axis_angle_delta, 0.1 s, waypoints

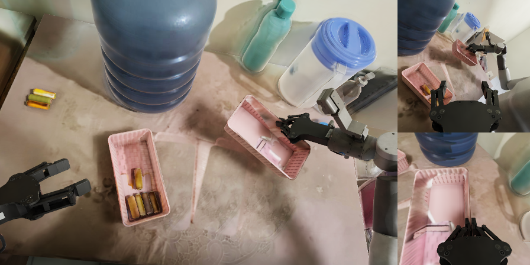R 459 -99 128, 47 65 -60, 85 -52 10, 3. L 205 333 303, 61 -74 -27, -48 -62 62, 72. Camera 118 219 706, 42 -15 -89, 8 -98 21

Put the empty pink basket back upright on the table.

right position: -2.1 -8.7 -3.8; rotation: -0.17 0.59 -0.79 15.6; gripper: 0.0
left position: 0.1 0.0 0.1; rotation: -0.81 0.29 -0.52 0.2; gripper: 7.2
